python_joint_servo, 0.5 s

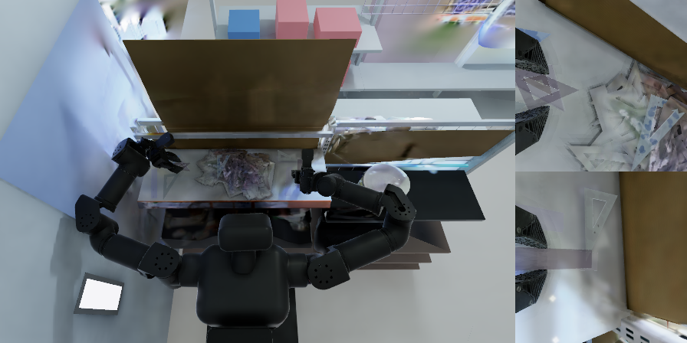R joints -114 -69 122 -127 -132 11 -59, 492 -250 15, 60 -4 -80, -8 -100 0, 27. L joints -86 70 -78 -94 34 43 -65, 523 331 35, 20 -44 -87, -91 -41 0, 41. Camera -134 -42 1161, 48 0 -88, 0 -100 0
right.servo_j([-1.983, -1.209, 2.128, -2.221, -2.310, 0.200, -1.027])
right.gripper.move(0.027)
left.servo_j([-1.494, 1.216, -1.367, -1.634, 0.590, 0.746, -1.136])
left.gripper.move(0.041)

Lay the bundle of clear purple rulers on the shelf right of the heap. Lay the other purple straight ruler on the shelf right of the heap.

right.servo_j([-1.978, -1.206, 2.130, -2.217, -2.304, 0.194, -1.023])
right.gripper.move(0.021)
left.servo_j([-1.494, 1.216, -1.367, -1.634, 0.591, 0.746, -1.135])
left.gripper.move(0.018)
